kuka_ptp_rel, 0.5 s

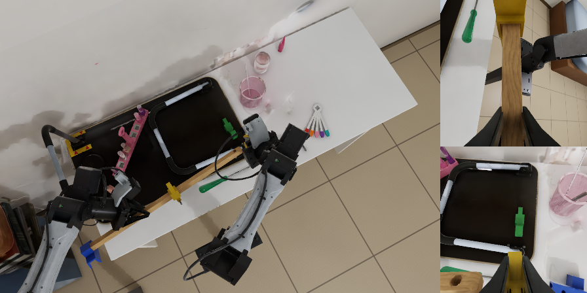R joints -57 77 72 -63 -39 -56, 243 -433 226, 69 9 -72, 12 -99 -2, 12. L joints -39 99 87 -64 52 23, 193 -77 210, -38 -70 -60, -79 -9 61, 16. Camera 15 -224 1249, 23 -12 -97, -45 -89 0

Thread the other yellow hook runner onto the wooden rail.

R: PTP_REL {A1 0.48, A2 -1.02, A3 -0.73, A4 -0.11, A5 0.08, A6 0.89}
R: GRIP(7.6)
L: GRIP(0.0)
